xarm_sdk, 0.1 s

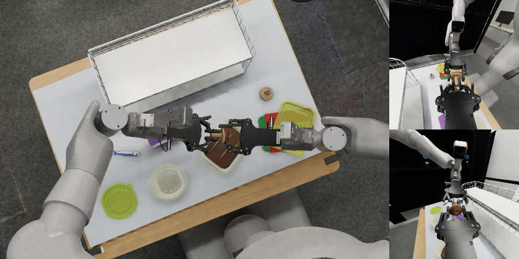R 322 -11 250, 42 91 0, 91 -42 -1, 41. L 335 15 253, -44 -81 -39, -90 40 17, 11. Camera 285 88 1378, 7 -3 -100, -38 -92 0
right.set_servo_cartesian([321.9, -11.4, 250.0, -68.4, -89.4, -46.2])
right.set_gripper_position(489)
left.set_servo_cartesian([334.9, 15.0, 253.2, 156.3, -64.8, -92.4])
left.set_gripper_position(136)

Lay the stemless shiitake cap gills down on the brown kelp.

right.set_servo_cartesian([319.6, -17.0, 249.3, -71.3, -89.4, -43.3])
right.set_gripper_position(0)
left.set_servo_cartesian([336.4, 21.0, 251.1, 156.3, -64.6, -92.4])
left.set_gripper_position(0)
